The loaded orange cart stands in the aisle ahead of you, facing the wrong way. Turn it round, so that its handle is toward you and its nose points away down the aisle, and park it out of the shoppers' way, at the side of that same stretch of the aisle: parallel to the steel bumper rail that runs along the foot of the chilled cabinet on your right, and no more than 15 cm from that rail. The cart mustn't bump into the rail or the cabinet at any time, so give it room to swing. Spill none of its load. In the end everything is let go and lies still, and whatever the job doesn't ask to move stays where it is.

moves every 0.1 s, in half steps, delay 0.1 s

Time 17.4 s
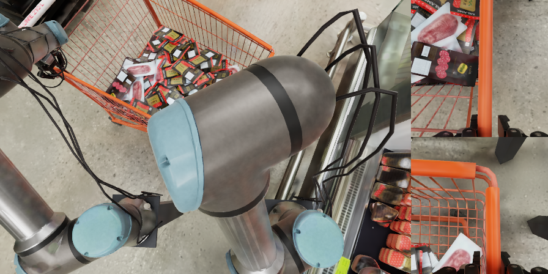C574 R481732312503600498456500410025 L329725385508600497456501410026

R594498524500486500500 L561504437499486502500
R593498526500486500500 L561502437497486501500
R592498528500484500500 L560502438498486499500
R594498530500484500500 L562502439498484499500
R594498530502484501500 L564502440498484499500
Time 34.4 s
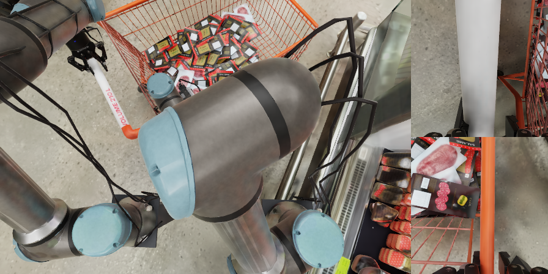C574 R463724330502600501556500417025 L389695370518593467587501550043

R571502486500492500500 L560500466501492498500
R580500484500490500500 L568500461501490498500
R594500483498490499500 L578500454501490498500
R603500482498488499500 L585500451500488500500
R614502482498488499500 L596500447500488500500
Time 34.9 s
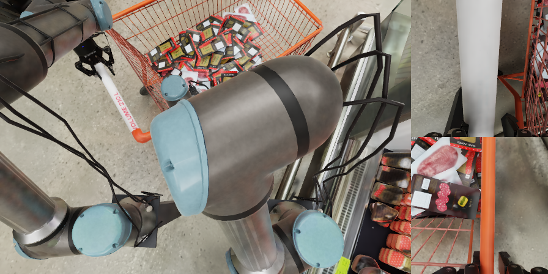C574 R472724329502600502560500420025 L397695365520593468584500553043

R622502483500488500500 L602500443500488500500
R626502483500486500500 L609500441500486500500
R630502485500486500500 L612500440501486498500
R632500485500486500500 L615500442501486498500
R634500486500486500500 L615500442501486498500
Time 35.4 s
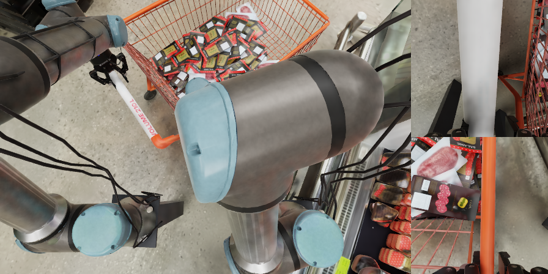C574 R490724326502600502565500424025 L411695357522593469581501559043

R635500489500486500500 L619500443501486498500
R636500490500486500500 L621498444501484498500
R638500492498484499500 L623498445500484500500
R639500493498484499500 L623498445500484500500
R640500496498484499500 L624498446500484500500
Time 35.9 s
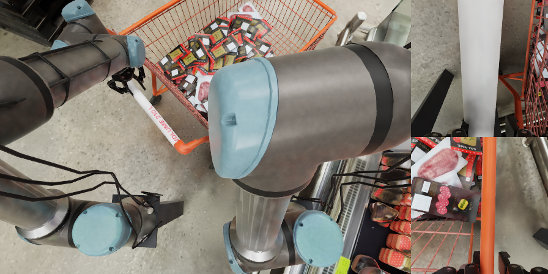C574 R512724325501600502571500430025 L431695347524593471575500566043

R642500498500484500500 L626500446500484500500
R643500501500484500500 L630500448501484498500
R644500503500484500500 L632500449503484499500
R646500504500484500500 L636498450503484499500
R647500507500484500500 L637498451501484498500
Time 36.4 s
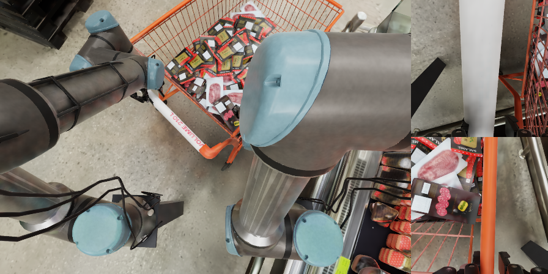C574 R531724325501600502576500436025 L448695340526593473570501571043

R648500509500484500500 L639498452501484498500
R649500512500484500500 L641498453501484498500
R650500515500482500500 L642498455500484500500
R652500515500482500500 L644498456500482500500
R650500519500482500500 L645498459500482500500
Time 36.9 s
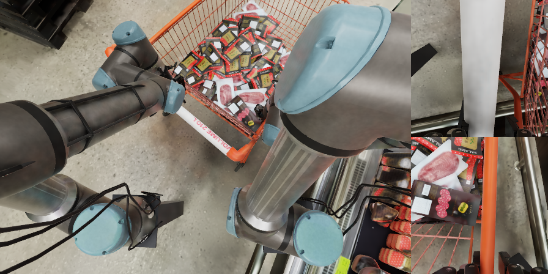C574 R555723327501600502582500443025 L470694332529593476563500577043

R649502521500482500500 L646498461501482498500
R649502523500484500500 L645498463501482498500
R646502524500484500500 L645500465501482498500
R645502526500484500500 L644500467501484498500
R643502527500484500500 L643500469500484500500
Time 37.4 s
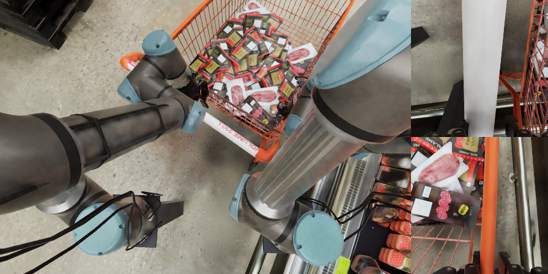C574 R575724330501600502587500450025 L490694327531593479556500583043

R641502531500484500500 L642500472500484500500
R638500532500482500500 L641500474500484500500
R636500533500484500500 L639500478500484500500
R631500533500484500500 L638500481501484498500
R617500531500486500500 L624500484501486498500
